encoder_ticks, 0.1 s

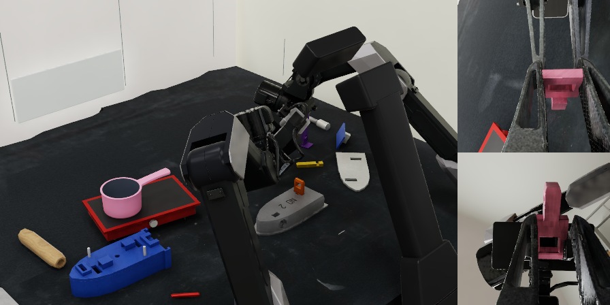R joints 23 118 -115 51 68 61, 378 -35 144, -26 95 -19, -70 -32 -64, 24. L joints -53 93 -52 -40 13 62, 353 -14 164, 65 -66 -37, -70 -34 -62, 24. Camera -491 881 843, 64 -60 -49, -68 -73 0
2310,3388,739,2629,2822,2747,24,1446,3105,1459,1594,2200,2749,24

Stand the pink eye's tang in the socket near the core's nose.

2291,3392,715,2666,2829,2726,25,1446,3105,1459,1594,2200,2749,9
